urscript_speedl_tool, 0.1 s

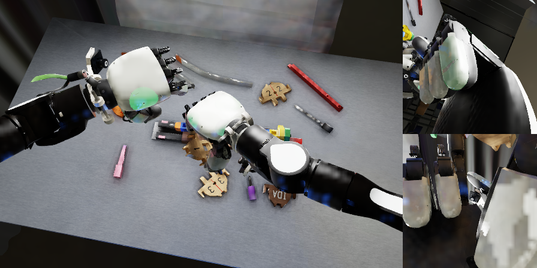R -1 625 248, -59 79 -18, 39 9 -91, 69, tips 37 121 70, 40 29 81, 24 77 -1, 40 74 -13, 55 71 -26. L -64 547 315, 48 88 6, 80 -46 38, 47, tips 19 -107 84, 21 -38 91, 15 -74 13, 32 -73 3, 49 -72 -7. Camera 750, 0 92 40, 100 0 0

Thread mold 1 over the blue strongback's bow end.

speedl(in_tool([0.016, 0.000, -0.091, 0.57, -0.46, 0.61]), a=5) # right
rq_move(188) # right
set_thumb([0.000, 0.000, 0.000]) # right
set_index([0.000, 0.000, 0.000]) # right
set_middle([0.000, 0.000, 0.000]) # right
set_ring([0.000, 0.000, 0.000]) # right
set_little([0.000, 0.000, 0.000]) # right
speedl(in_tool([-0.098, 0.112, 0.017, 0.00, -0.51, 0.81]), a=5) # left
rq_move(170) # left
set_thumb([0.003, 0.021, -0.003]) # left
set_index([0.002, -0.019, -0.005]) # left
set_middle([0.000, 0.000, 0.000]) # left
set_ring([0.000, 0.000, 0.000]) # left
set_little([0.000, 0.000, 0.000]) # left
